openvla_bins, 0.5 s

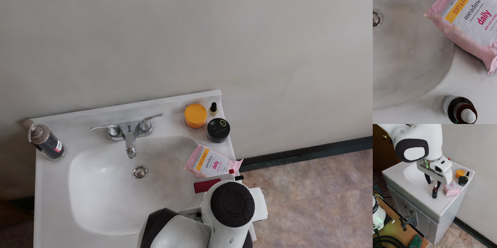R 72 229 799, 1 32 95, 98 -17 5, 62. Camera 949, 0 -45 -89

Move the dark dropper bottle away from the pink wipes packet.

128 140 163 128 127 129 183
